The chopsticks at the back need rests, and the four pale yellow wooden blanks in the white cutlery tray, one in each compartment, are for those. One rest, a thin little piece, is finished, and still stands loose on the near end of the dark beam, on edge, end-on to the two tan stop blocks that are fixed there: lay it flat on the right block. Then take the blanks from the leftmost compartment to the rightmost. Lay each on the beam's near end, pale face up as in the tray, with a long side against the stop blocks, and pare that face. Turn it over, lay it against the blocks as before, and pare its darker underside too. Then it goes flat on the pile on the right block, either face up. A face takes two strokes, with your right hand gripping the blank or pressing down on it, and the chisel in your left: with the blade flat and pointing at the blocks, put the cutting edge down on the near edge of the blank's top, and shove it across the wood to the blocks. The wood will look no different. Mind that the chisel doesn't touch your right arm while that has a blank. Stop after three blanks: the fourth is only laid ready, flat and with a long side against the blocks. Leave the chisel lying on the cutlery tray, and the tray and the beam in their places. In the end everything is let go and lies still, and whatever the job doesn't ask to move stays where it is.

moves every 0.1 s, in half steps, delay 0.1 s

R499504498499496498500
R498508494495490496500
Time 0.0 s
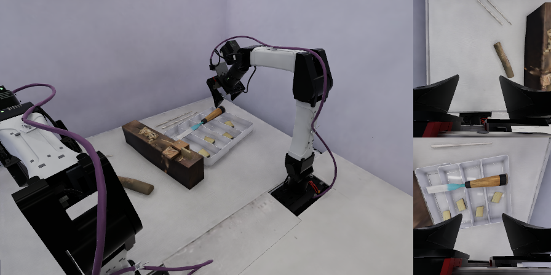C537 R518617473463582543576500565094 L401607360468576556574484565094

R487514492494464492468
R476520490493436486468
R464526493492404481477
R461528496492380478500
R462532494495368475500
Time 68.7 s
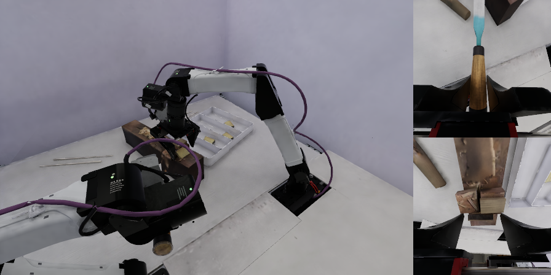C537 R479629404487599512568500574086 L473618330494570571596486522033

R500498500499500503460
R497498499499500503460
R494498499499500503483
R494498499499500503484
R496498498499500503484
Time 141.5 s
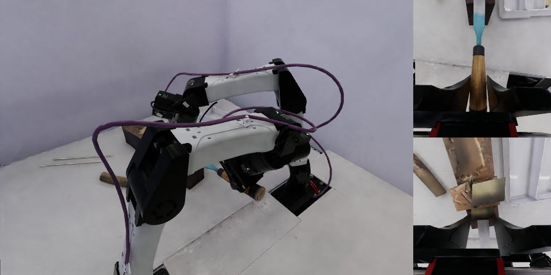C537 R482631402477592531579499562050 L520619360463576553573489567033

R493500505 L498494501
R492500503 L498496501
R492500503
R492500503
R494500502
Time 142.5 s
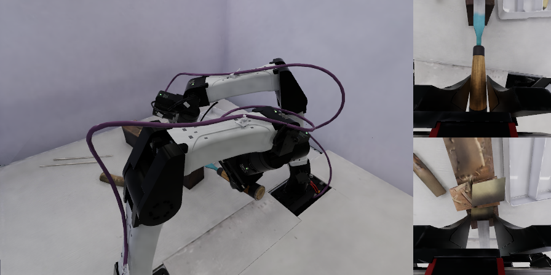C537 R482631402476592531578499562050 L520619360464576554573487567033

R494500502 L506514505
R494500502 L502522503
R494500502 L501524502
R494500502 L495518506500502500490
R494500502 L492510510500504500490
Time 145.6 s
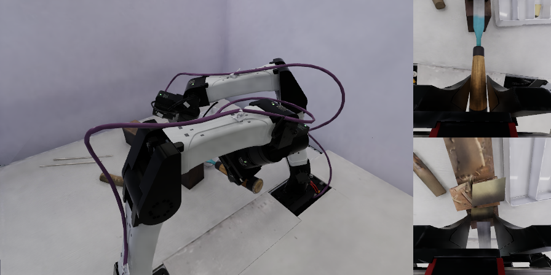C537 R482631402476592531578499562050 L518614362463574556573486567033

R494500502 L505502494
R494500502
R494500502
R494500502
R494500502
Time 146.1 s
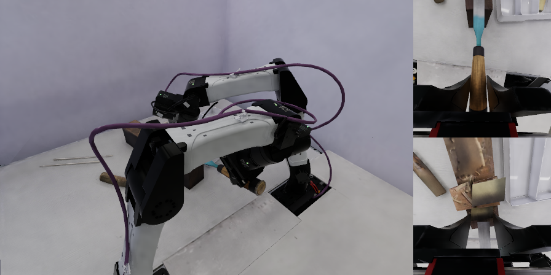C537 R482631402476592531578499562050 L520615360464576554573487567033

R494500502
R494500502 L502506503
R494500502 L505512507503500498490
R494500502 L503526505
R494500502 L501538504503500501490
R494500502 L492536503499502503490
R494500502 L492524506501504502490
R494500502 L484512519
R494500502 L474508530
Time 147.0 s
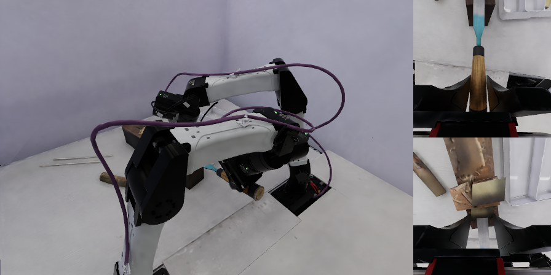C537 R482631402476592531578499562050 L519620360463576553573489567033

R494500502 L467502537505504497490
R494500502 L459498546505500494490
R494500502 L462492536507500495505
R494500502 L469488526508500497500
R494500502 L478480518511500502500
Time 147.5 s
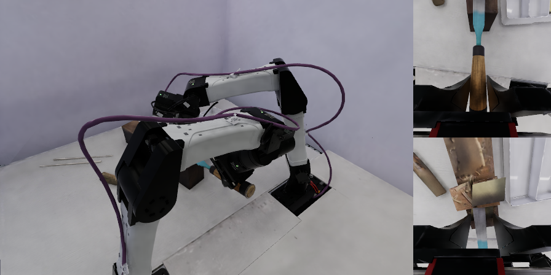C537 R482631402476592531578499562050 L514622365463577552573489568033

R494500502 L475474520516498509500
R494498502 L478470520517498510500
R494500502 L484466523518498509500
R494500502 L485466520518496509490
R494500502 L486470515517494507490
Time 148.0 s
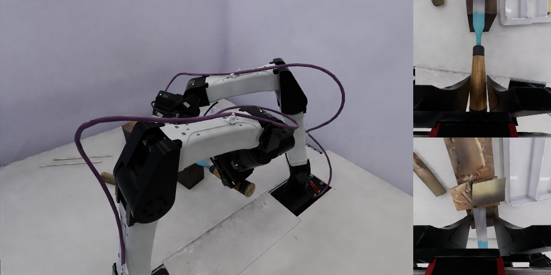C537 R482631402476592531578499563050 L514621365463576553573488568033

R494500502 L499474491511496509490
R494500502 L513476467507498510490
R496498501 L532478448504504509490
R496498498 L543482439503508505490
R509494492501502502490 L528486425504518502490
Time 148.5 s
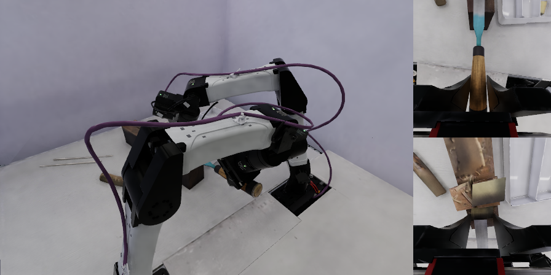C537 R482631402476592531578499563050 L518617361462575555573487567033

R520490484501504502490 L513488413504528499490
R531470481504504499490 L479490405503534501490
R540452477507502495490 L449486404504536499490
R544428482508504494490 L449482436505526497490
R546404483511504495490 L462486466505516497490
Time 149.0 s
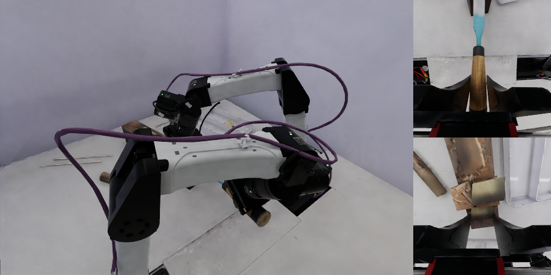C537 R482631402474591532578500563050 L521617343471574561584490553033

R537394484507504500490 L483496493504508499490
R531398486506502501490 L489508502502504503490
R522426500502500499490 L494508502502504503490
R516452513500498493490 L495506503502504503490
R512474531499498488490 L495506503502504503490
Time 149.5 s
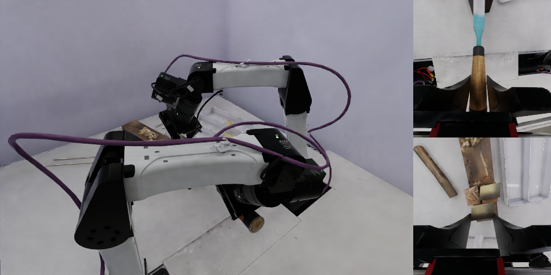C537 R478616402466587536577504563050 L516614338476574563586486549033

R506492544498498482490 L495506503502504503490
R506510544494498477490 L497504502
R508518533489496476490 L498500504
R520522508485494474490 L499494503
R528522488480494475490 L498494504
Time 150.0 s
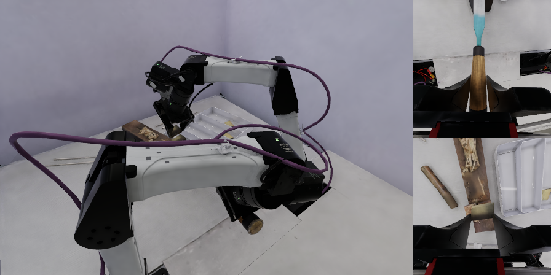C537 R472615415466586538578503563050 L516616338476574562587488548033

R533516477481496476490 L498494504
R535514476485498479490 L498496504
R536508475486498480490
R539504476489500481490
R538502474489500484490
